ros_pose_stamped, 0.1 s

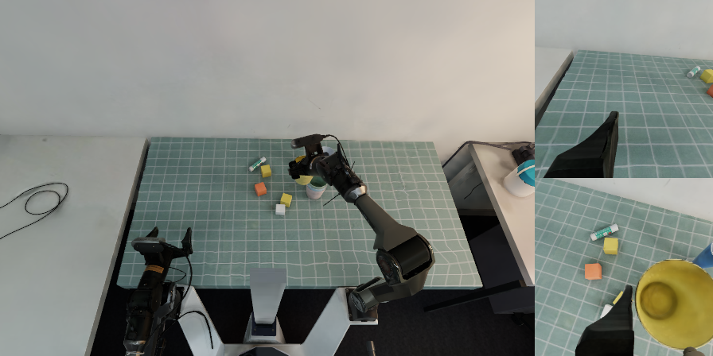R 372 -126 227, 54 17 -82, 31 -95 1, 75. L 174 281 152, 94 -9 -32, -6 -99 11, 100. Camera -143 -9 1022, 51 0 -86, 1 -100 0
right_pose: {position: {x: 0.3717, y: -0.1257, z: 0.2269}, orientation: {x: -0.942, y: -0.152, z: -0.295, w: 0.043}}
right_gripper: {position: 0.0753}
left_pose: {position: {x: 0.1736, y: 0.2805, z: 0.1519}, orientation: {x: 0.811, y: 0.009, z: 0.582, w: 0.063}}
left_gripper: {position: 0.1004}

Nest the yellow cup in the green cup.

right_pose: {position: {x: 0.3666, y: -0.1537, z: 0.2347}, orientation: {x: -0.942, y: -0.147, z: -0.300, w: 0.041}}
right_gripper: {position: 0.0646}
left_pose: {position: {x: 0.1736, y: 0.2805, z: 0.1520}, orientation: {x: 0.811, y: 0.009, z: 0.582, w: 0.063}}
